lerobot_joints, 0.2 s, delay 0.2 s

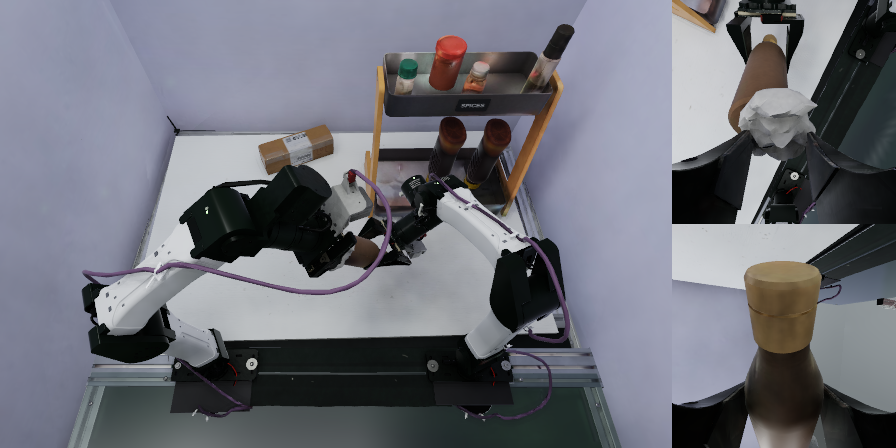R joints 23 94 74 -70 -57 87, 199 -43 208, -33 75 -57, -90 -43 -4, 59. L joints -65 83 112 -76 1 1, 140 24 351, 32 -63 -71, -90 -44 -1, 49. Camera -161 19 949, 51 0 -86, 0 -100 0
{"right_j1.pos": 22.8, "right_j2.pos": 94.4, "right_j3.pos": 73.9, "right_j4.pos": -70.2, "right_j5.pos": -57.1, "right_j6.pos": 86.6, "right_grip.pos": 62, "left_j1.pos": -64.7, "left_j2.pos": 82.8, "left_j3.pos": 112.3, "left_j4.pos": -75.9, "left_j5.pos": 1.0, "left_j6.pos": 0.9, "left_grip.pos": 51}

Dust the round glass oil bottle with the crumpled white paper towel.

{"right_j1.pos": 22.7, "right_j2.pos": 94.3, "right_j3.pos": 73.9, "right_j4.pos": -70.2, "right_j5.pos": -57.2, "right_j6.pos": 87.0, "right_grip.pos": 20, "left_j1.pos": -65.3, "left_j2.pos": 83.2, "left_j3.pos": 110.6, "left_j4.pos": -75.6, "left_j5.pos": 1.6, "left_j6.pos": 0.8, "left_grip.pos": 6}
